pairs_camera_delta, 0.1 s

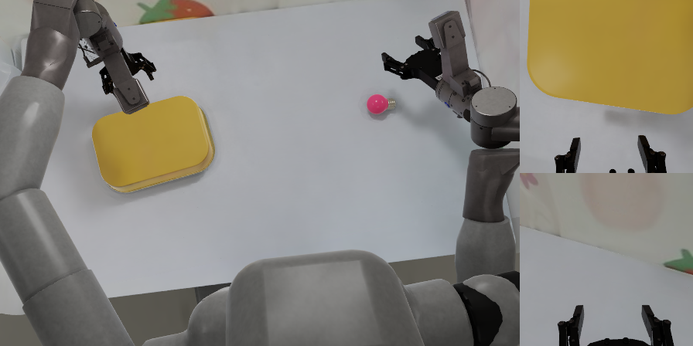R 285 -245 1007, -38 -60 71, 89 -46 9, 70. L -262 -185 1040, 7 32 94, -89 45 -9, 70. Camera 1080, 0 -18 -98

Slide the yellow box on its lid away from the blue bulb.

L: position x=+1 y=+1 z=+1 rotation rx=+0.0 ry=+0.2 rz=+0.4
